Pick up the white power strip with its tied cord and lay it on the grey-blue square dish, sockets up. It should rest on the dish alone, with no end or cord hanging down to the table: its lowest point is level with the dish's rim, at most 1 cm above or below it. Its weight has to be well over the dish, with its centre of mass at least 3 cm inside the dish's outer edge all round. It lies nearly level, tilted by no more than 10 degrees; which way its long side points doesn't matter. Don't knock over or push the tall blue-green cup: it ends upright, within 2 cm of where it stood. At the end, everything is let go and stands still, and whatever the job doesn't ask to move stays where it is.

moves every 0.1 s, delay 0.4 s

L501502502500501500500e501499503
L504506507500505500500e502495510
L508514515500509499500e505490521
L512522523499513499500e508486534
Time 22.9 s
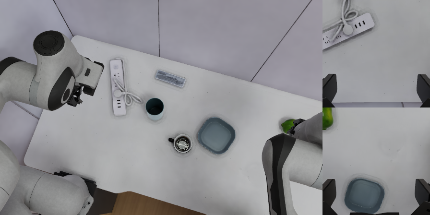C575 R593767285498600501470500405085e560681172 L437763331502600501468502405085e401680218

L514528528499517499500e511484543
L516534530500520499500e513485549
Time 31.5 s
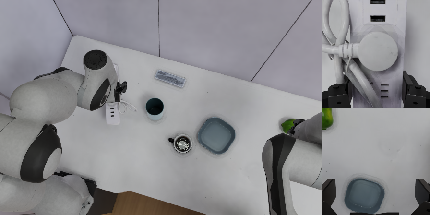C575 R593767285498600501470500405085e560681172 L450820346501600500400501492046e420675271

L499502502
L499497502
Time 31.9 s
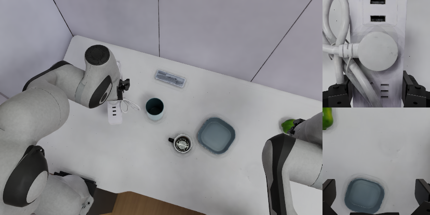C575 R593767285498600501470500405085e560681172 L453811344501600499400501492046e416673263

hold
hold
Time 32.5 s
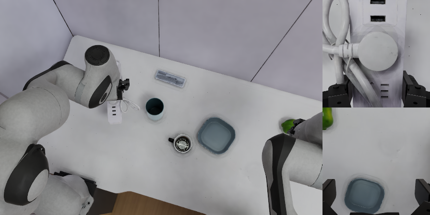C575 R593767285498600501470500405085e560681172 L453811344500600500400500492046e416673263

L608504495501505502490e543514530
L619507481500505501490e549519527
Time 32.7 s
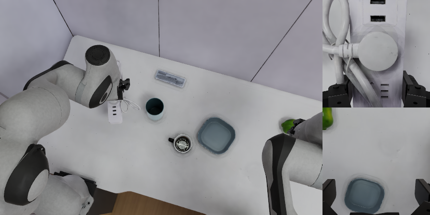C575 R593767285498600501470500405085e560681172 L454810345500600500400500493046e417673264

L625510463500506501490e554523521
L621512446499505500490e553526515
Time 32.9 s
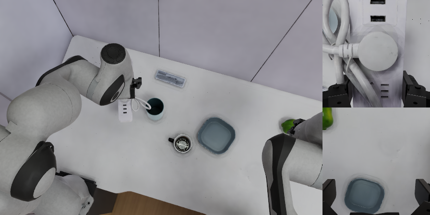C575 R593767285498600501470500405085e560681172 L468810346499600501400499496046e422674268

L608512437499504499490e549527508
L588511437498503498490e541524502
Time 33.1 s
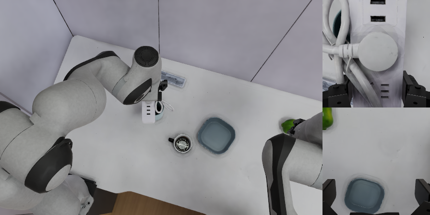C575 R593767285498600501470500405085e560681172 L492811344498600502400498501046e431678274

L563508448e531520500
L535505469499501500490e518513500
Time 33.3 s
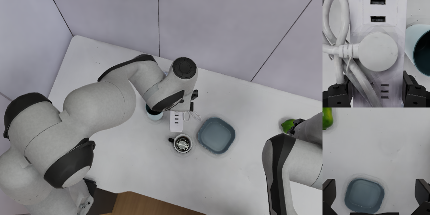C575 R593767285498600501470500405085e560681172 L518813334498600502400498505046e442682277

L511501491e506505501
hold
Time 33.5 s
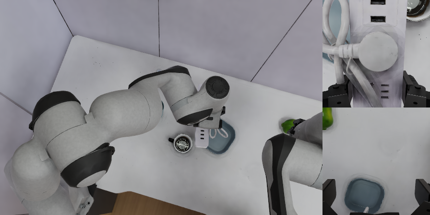C575 R593767285498600501470500405085e560681172 L540816320500600501400500508046e451688279

L498500502
hold
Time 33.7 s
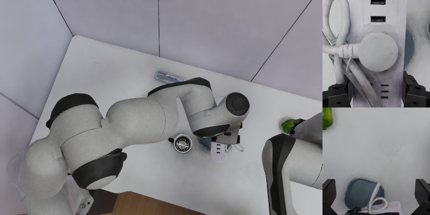C575 R593767285498600501470500405085e560681172 L552817309501600500400501510046e457691278

hold
hold
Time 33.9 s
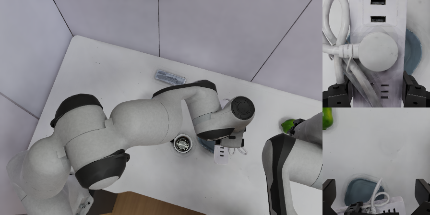C575 R593767285498600501470500405085e560681172 L553817309500600500400500510046e459692278

hold
hold
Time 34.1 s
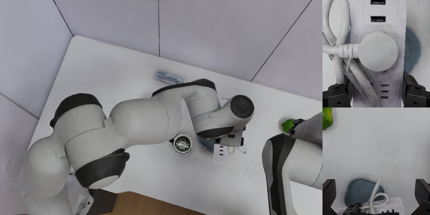C575 R593767285498600501470500405085e560681172 L553818309500600500400500510046e458692279

hold
L499514500
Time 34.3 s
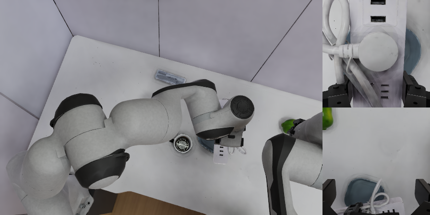C575 R593767285498600501470500405085e560681172 L553818309500600500400500510046e458692279

L497528500
L497537500
L499532501
L501519501
L501514501
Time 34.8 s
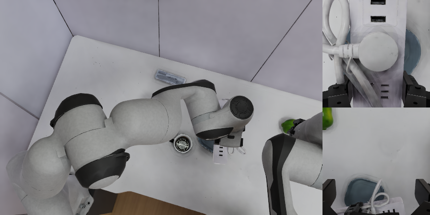C575 R593767285498600501470500405085e560681172 L553820309500600500400500510046e459693279

L502515501
L502515501
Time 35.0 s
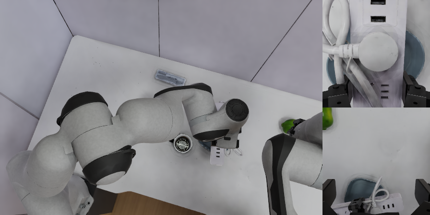C575 R593767285498600501470500405085e560681172 L552828308500600499401500510046e462696281

L502511501
L501508501
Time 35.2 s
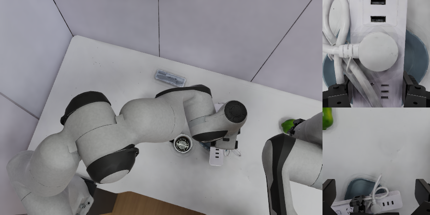C575 R593767285498600501470500405085e560681172 L551832309500600500401500510046e463698282

L501507500
L501509500
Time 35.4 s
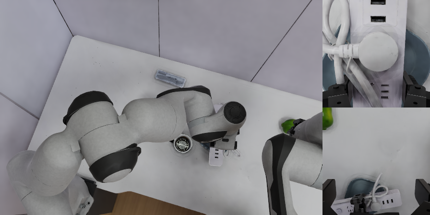C575 R593767285498600501470500405085e560681172 L551835309500600500401500510046e464699282

L501508500
L501507501
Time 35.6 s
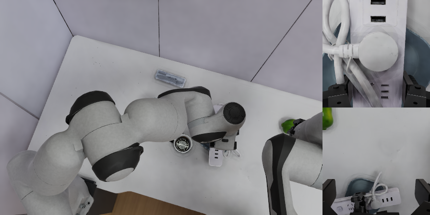C575 R593767285498600501470500405085e560681172 L552836309500600500401500510046e465700283

L501504501
L502503501
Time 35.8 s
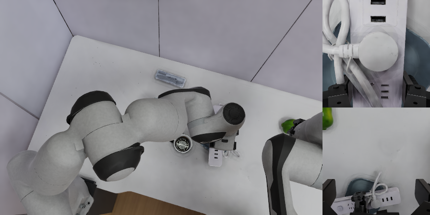C575 R593767285498600501470500405085e560681172 L551838308500600500401500510046e466701283

L502503501
L501503501
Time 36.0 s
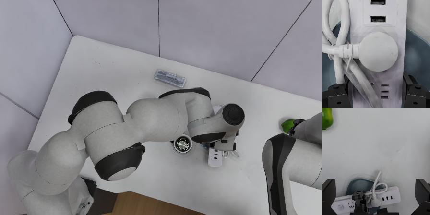C575 R593767285498600501470500405085e560681172 L551839308500600500401500510046e466701283

L501503500
L501503500
